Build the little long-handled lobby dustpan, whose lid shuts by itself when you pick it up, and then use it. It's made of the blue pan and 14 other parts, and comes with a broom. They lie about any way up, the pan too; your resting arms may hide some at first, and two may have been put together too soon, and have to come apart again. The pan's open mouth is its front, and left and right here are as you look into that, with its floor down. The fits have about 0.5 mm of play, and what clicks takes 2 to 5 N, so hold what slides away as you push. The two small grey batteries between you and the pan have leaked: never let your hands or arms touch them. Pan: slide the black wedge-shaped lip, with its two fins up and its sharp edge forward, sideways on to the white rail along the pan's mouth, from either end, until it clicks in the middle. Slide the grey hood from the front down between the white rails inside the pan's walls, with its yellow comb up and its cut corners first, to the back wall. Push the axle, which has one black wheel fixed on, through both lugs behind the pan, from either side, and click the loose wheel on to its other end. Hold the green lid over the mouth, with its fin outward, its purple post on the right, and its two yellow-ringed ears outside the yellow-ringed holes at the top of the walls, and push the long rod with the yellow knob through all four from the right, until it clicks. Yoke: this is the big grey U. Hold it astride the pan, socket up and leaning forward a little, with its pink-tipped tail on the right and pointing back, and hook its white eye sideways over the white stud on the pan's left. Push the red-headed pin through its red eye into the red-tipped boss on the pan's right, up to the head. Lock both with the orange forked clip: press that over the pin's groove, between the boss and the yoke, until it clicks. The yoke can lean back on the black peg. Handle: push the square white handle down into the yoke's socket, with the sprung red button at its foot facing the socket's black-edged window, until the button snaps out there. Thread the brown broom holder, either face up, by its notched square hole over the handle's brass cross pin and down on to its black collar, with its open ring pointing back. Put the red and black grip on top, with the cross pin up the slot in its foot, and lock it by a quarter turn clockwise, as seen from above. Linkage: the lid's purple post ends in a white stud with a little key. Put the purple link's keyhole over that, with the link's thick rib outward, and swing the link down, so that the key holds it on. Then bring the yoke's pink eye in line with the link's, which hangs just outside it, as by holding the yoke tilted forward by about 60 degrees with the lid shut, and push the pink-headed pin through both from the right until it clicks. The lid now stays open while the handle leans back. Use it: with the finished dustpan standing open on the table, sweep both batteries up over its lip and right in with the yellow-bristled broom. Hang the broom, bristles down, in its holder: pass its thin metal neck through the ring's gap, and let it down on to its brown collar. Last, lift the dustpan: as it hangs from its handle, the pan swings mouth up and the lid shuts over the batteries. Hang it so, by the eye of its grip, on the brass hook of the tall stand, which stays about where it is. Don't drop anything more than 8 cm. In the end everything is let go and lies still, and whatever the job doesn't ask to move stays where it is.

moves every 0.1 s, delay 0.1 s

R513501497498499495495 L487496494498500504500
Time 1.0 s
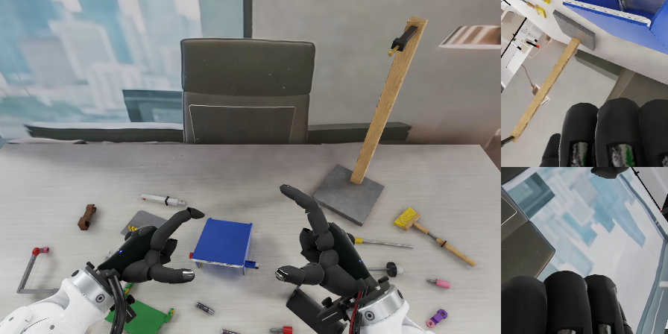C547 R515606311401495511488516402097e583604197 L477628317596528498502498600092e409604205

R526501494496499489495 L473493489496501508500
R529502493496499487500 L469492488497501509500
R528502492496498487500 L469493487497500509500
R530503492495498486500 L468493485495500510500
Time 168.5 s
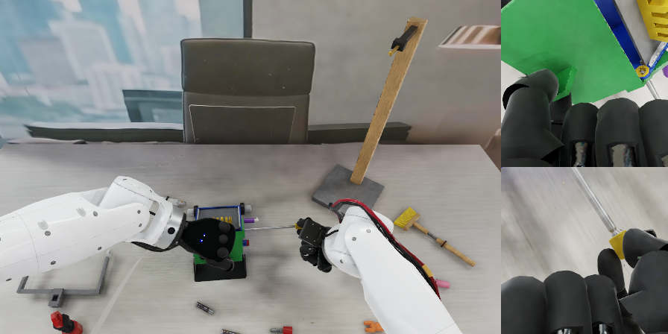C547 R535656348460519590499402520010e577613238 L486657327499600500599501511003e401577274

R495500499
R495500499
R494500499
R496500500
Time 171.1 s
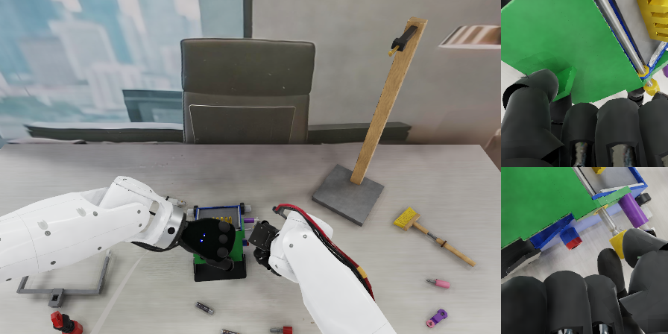C547 R510656346460519589499402521010e561616241 L486657327499600500599501511003e401577274

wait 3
R499500500
R497500499500500499493
R495500499
R494500499
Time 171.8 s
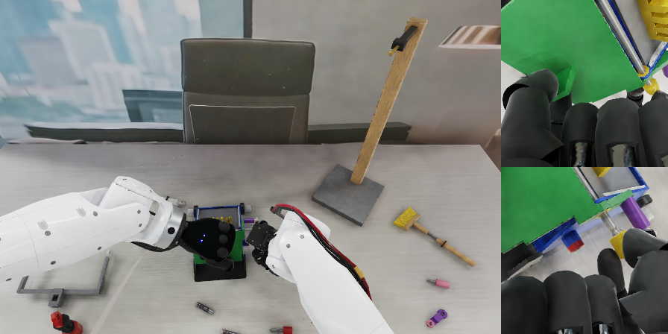C547 R509655346460519590499402520010e560616241 L486657327499600500599501511003e401577274

R494500500
R494500500
R494500499
R494500499
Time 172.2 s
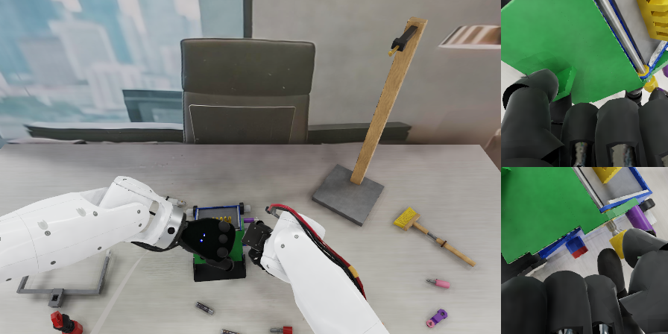C547 R508655346460519590498402520010e559616241 L486657327498600500599501511003e401577274

R496500499
R498500500e494501497
Re495501497
hold
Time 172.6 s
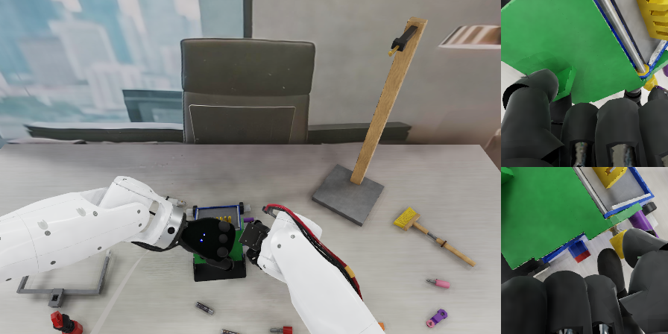C547 R507655346460519589498402520010e558616241 L486657327499600501599501511003e401577274

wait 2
R498501499
R496500499
R495500500500499500493
R495500500
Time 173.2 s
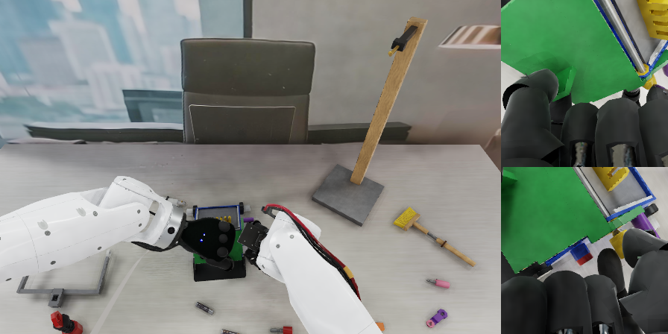C547 R506655346460519589499402521010e557616241 L486657327499600500599501511003e401577274

R495500500500498500493
R495500500
R496500500
R497500499
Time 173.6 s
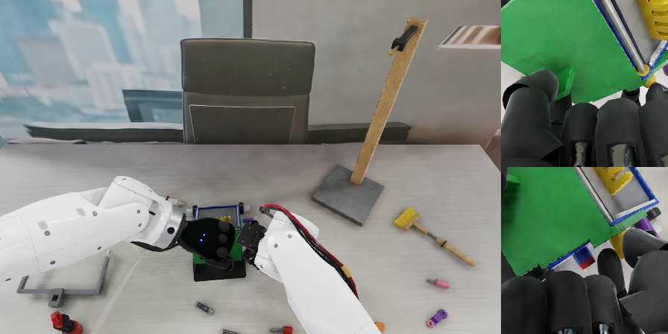C547 R505655346459519589498402520010e557616242 L486657327498600500599502511003e401577274

R497500499
R497500499
R497500499
R498500499
R498500499
R498500499
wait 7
R500500500
R499500499500500500514
R498500498500500500510
R498500498500500500514
R505501500500501499510
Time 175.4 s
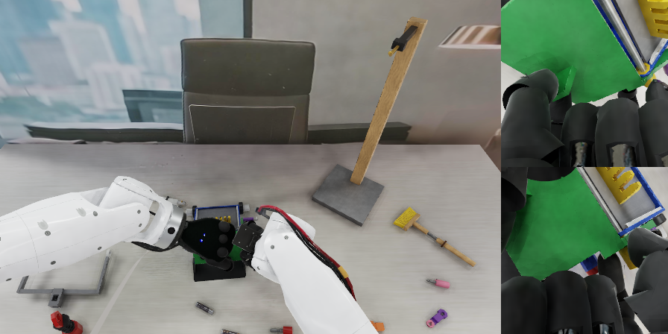C547 R502655345457519588499402520016e556616242 L486657327499600500599501511003e401577274

R507501501500502499505
R507501502
R507501502
R507500502
R514499501
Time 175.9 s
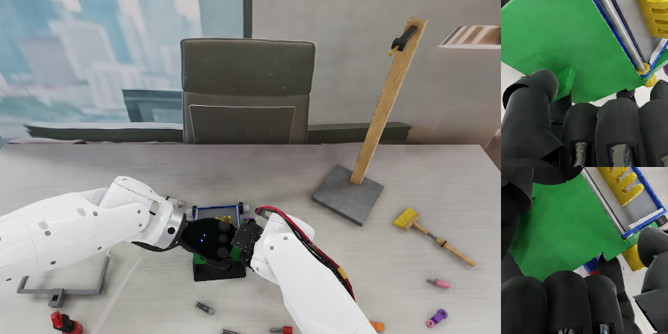C547 R502655345457519588499402520023e556616241 L486657327499600500599501511003e401577274

R519498500
R529498496 L500503500505500500500
R536497493 L500507501511500501500
R536497493e514501483 L500509499511500501500
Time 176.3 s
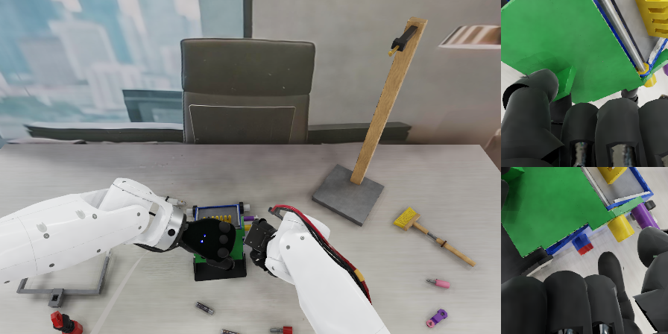C547 R510654344458519589499402520023e560616239 L486658328498600506599501511003e400577273

R521499496e505501489 L500510499513500501500
R507501498 L499511501517499501500
L499512500517500501500
L499512500517500501500
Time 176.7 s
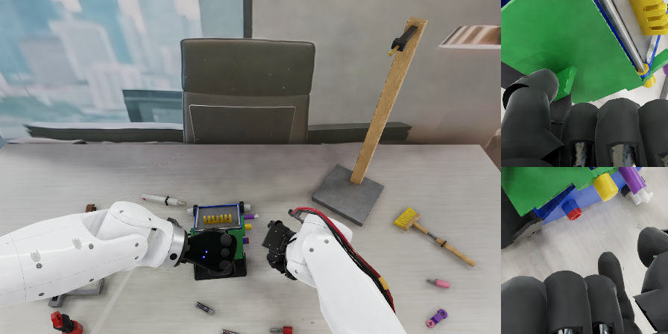C547 R517654343458519589498402521023e563616236 L486662329497596528599500511003e398579269

L499511502517500501500
L499511502517500501500
L499511503517500501500
L499512503517500501500
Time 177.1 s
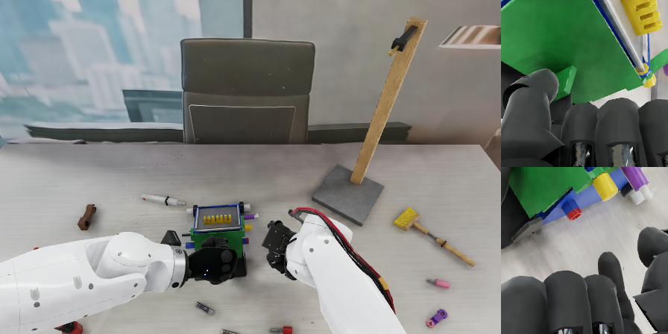C547 R517654343458519589498402521023e563616236 L486665332495585553599499511003e397581266

L500507501509500501514
L501502499501499500510
L500498501500499500512
L500498501501500500510
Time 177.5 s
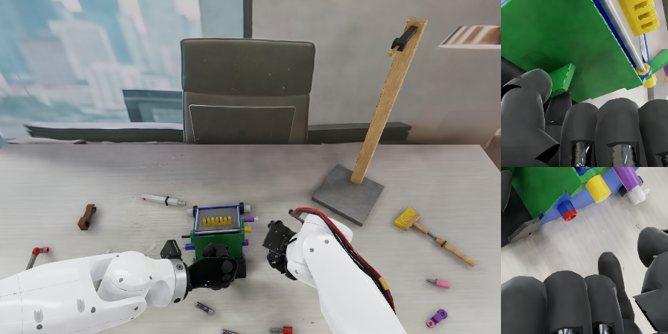C547 R517654343459519589498402520023e563616236 L486667332494578562599499511010e397583264

L500500501500500500505
hold
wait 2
L500495496
L500492492
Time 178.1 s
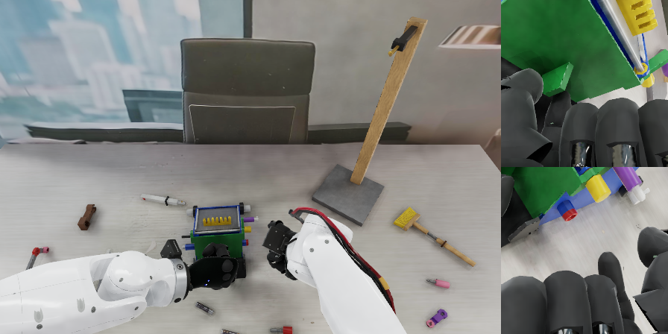C547 R517654343459519589498402520023e563616236 L486667332494578562599499511016e397583264

L500489490
L500489491
L500490492
L500492494
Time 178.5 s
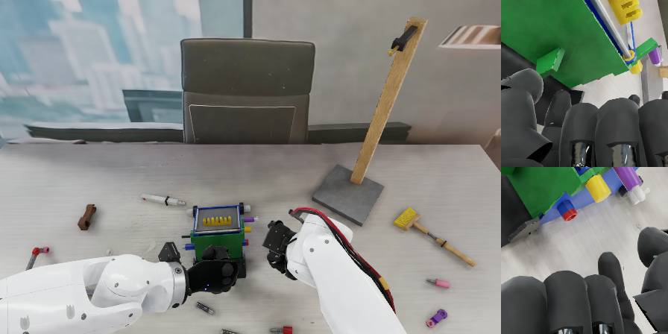C547 R517654343459519589498402520023e563616236 L486663328494578562599499511016e394582263

L500493496
L500494496
L499494496
L499494496
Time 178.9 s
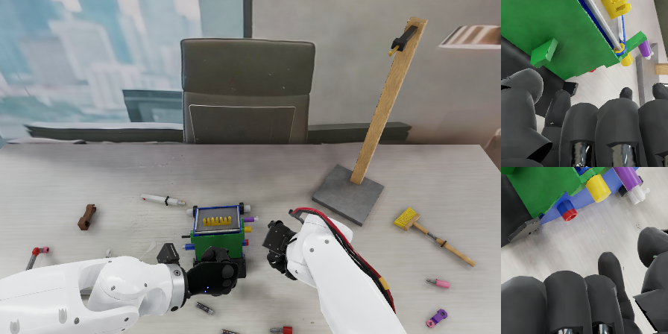C547 R517654343459519589498402520023e563616236 L487661326494578562599498511016e393581262

L499495497
L500497499
hold
hold
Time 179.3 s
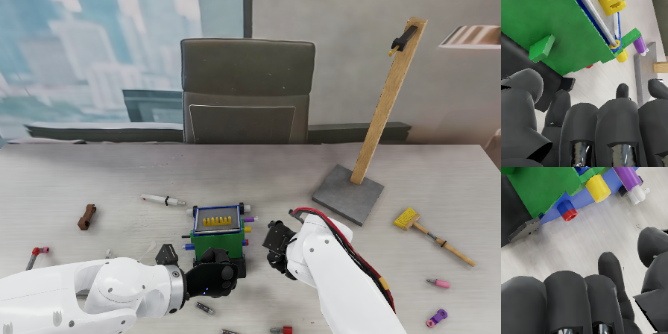C547 R517654343459519589498402520023e563616236 L487659325494578562599499511016e392580261

hold
L499487501
L499475501
L500468502501500500505
L500468501501500500505
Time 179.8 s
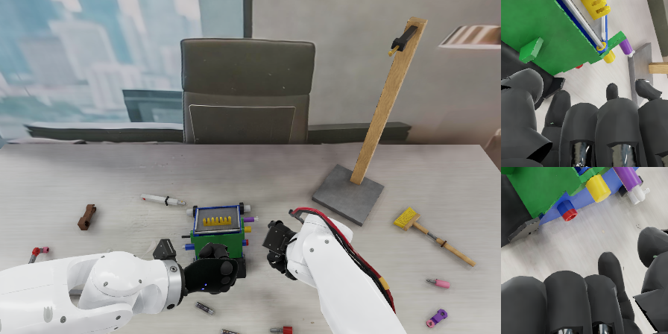C547 R517654343459519589498402520023e563616236 L486653325494579561599499511017e390577261

L501480501
L500492501
hold
hold
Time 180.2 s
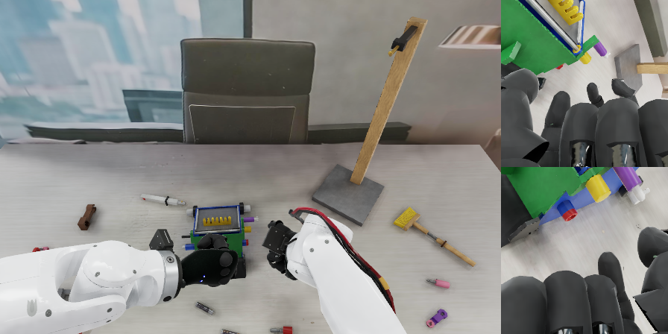C547 R517654343459519589498402520023e563616236 L487646325494578562599499511020e388575260

L500501500e500501500
L500500501499498499500e500503498
L500499503498496497500e500505496
L500499504496495495500e500508493
L499498505495493494500e500510491
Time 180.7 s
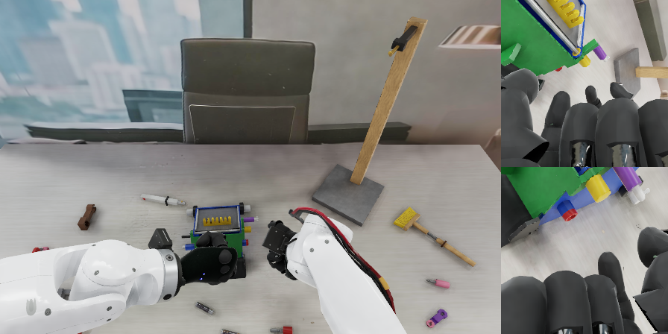C547 R517654343459519589498402520023e563616236 L486646326494580560599496515020e388576259

L497498507495491493500e500512488
L494499508494490492500e500514485
L490500509492488491500e500515483
L486500509491486490500e500515480
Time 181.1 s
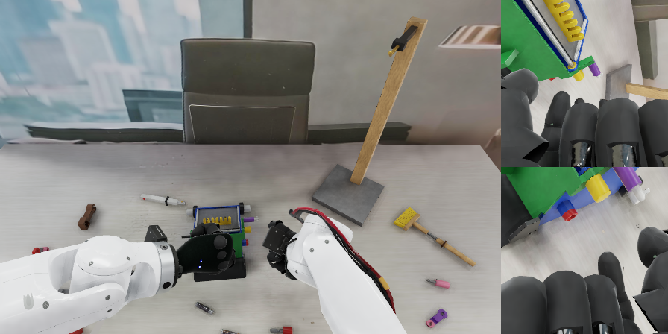C547 R517654343459519589498402520023e563616236 L485645329496585553595488528020e388580254

L481501510491485490500e500515477
L475503510491484490500e500514475
L469505509491483490500e499513473
L462507508490482490500e499511471
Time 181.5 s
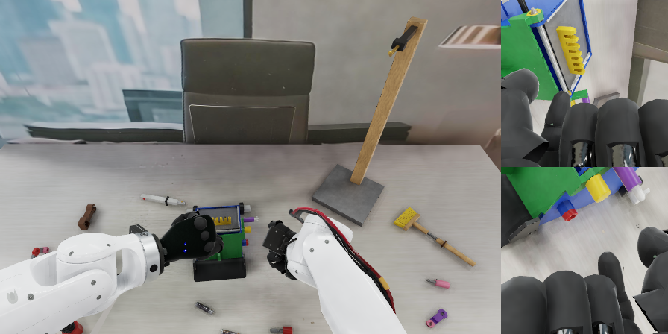C547 R517654343459519589498402520023e563616236 L477644333499591542585479549020e389586245

L456508506490481490500e499509469
L450509504490480491500e499507467
L445511501491480491500e499505467
L441511498491480492500e499503466
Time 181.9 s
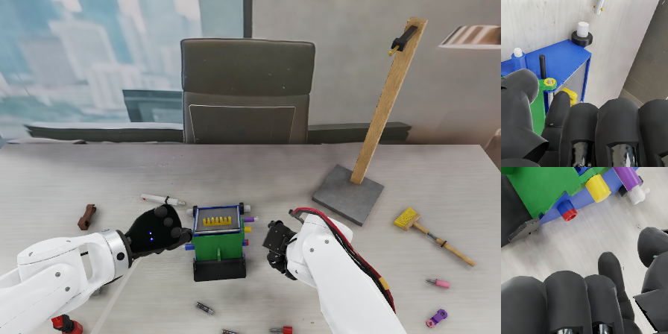C547 R517654343459519589498402520023e563616236 L459647335503596529565476572020e388589233

L437511495491480493500e499500466
L434510492492481494500e499497467
L433509488493481495500e498495468
L434507485494482496500e498493469
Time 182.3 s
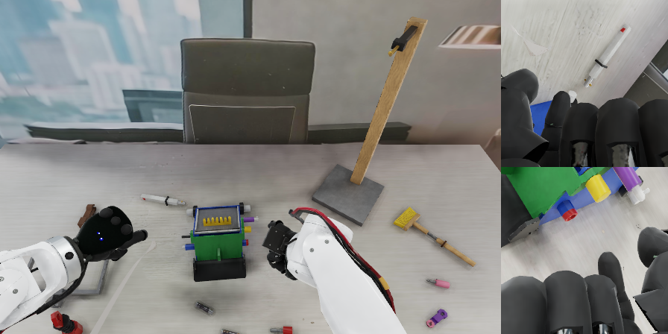C547 R517654343459519589498402520023e563616236 L435650333507598519541479589020e388589221

L435505483495483497500e499491471
L437503481495484497500e499490473
L441501480496486498500e499489475
L446499481497487499500e499489478
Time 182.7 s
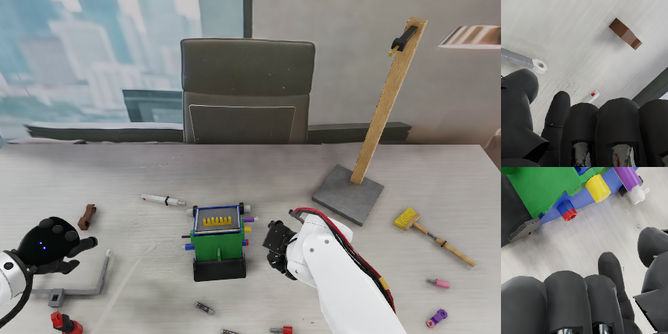C547 R517654343459519589498402520023e563616236 L410650327509599515518484597020e387585210

L453498482497489499500e499489481
L460497484498491500500e499490485
L467497487498492500500e500492488
L476498489499494500500e500494491
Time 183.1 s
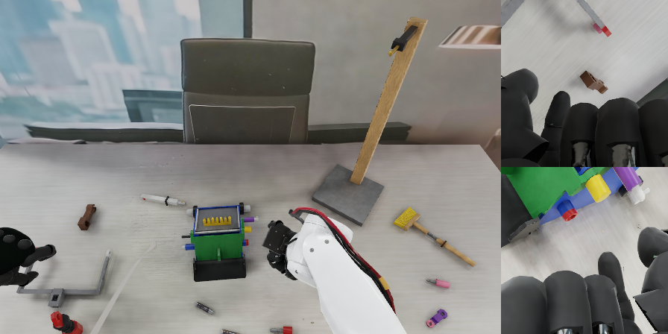C547 R517654343459519589498402520023e563616236 L393649321508599513504486599020e387581203

L485499493499497500500e500496494
L493500496e500499497
L497500498
L499501499
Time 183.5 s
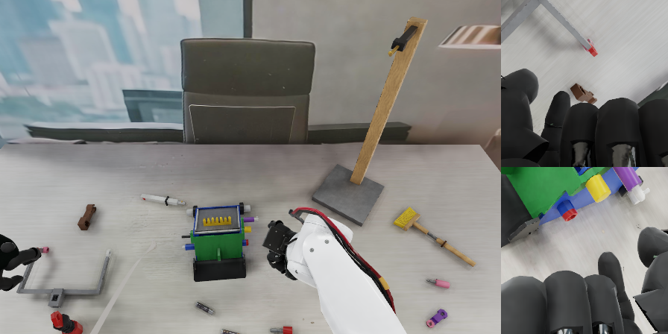C547 R517654343459519589498402520023e563616236 L388648319508599512501487599020e387580201

L499501499
L499501499
L498501499
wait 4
R496492498507497496500 L500512499
R492485496514495492500 L500525500
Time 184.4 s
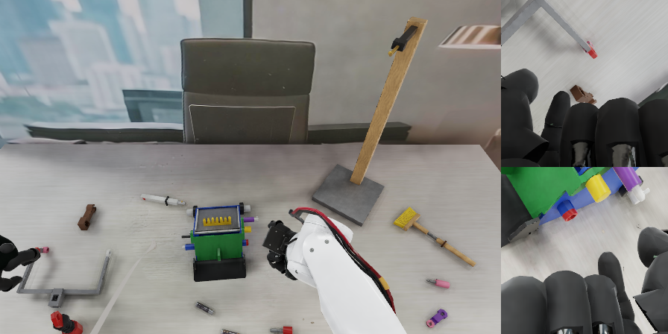C547 R517653343458518589497402518023e564616235 L388649319508599512500488599020e387581202

R488485492516493491500 L501532500
R488486491515493491500 L502531501
R490486492515494491500 L501518501
R489485492516493491500 L501506501
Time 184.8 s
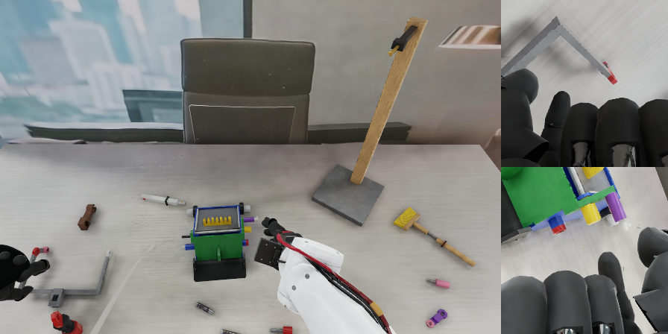C547 R514646341452503588484402494023e569615232 L388660318508599512500488599020e388584204

R489486492515493491500 L500499502
R490486492515493491500
R489486493515493491500
R489488493515493491500
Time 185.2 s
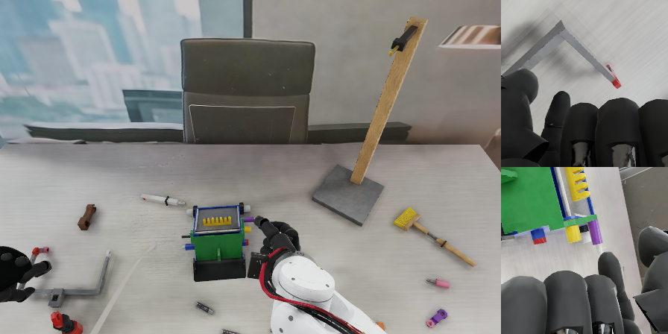C547 R510639339444489582473409469023e575614230 L388661318508599512500488599020e388585205

R489489493515493491500
R490489494515492491500
R490491494514492490500
R491492495514492490500e508496502
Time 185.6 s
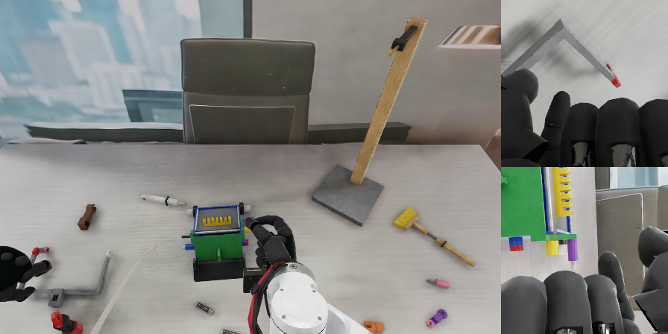C547 R505633336434479572466423446023e580612231 L388661318508599512500488599020e388585205

R490493495514491490500
R491495494513491490500
R490496495513490490500
R490496496514490490500
